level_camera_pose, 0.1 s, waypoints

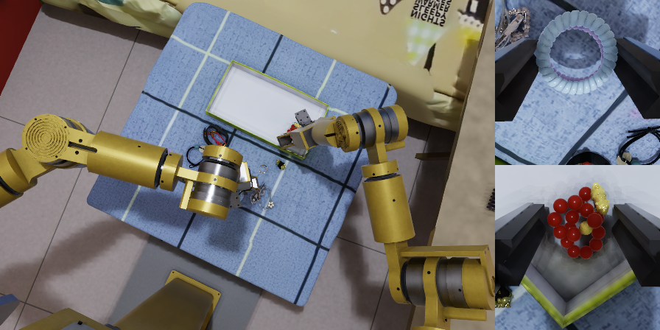R 127 1035 237, -12 97 22, 91 1 42, 49. L -32 1006 79, 1 100 -7, -98 0 -20, 52. Camera 1057, 0 99 15, 100 0 0
R532759309488597522591501542049 L492752270501600493402500480052

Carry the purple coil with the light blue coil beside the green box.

R528748301489597522591501542050 L483749293504600494421499438036
